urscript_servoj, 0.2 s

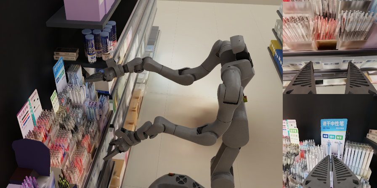R joints -38 -2 -10 -88 2 -40 14, 713 -54 349, 91 36 -21, 38 -93 3, 5. L joints 68 0 1 -102 0 55 -1, 525 224 24, 76 -1 -65, -2 -100 -1, 119. Base. Camera 89 1536 1385, 14 -81 -56, -99 -17 0
servoj([-0.6629, -0.0299, -0.1702, -1.5288, 0.0433, -0.7043, 0.2392]) # right
rq_move(245) # right
servoj([1.1839, 0.0065, 0.0119, -1.7760, 0.0086, 0.9515, -0.0128]) # left
rq_move(3) # left
set_base([0.000, 0.000, 0.0000])

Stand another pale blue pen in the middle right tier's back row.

servoj([-0.6661, -0.0262, -0.1750, -1.4431, 0.0404, -0.6186, 0.2359]) # right
rq_move(255) # right
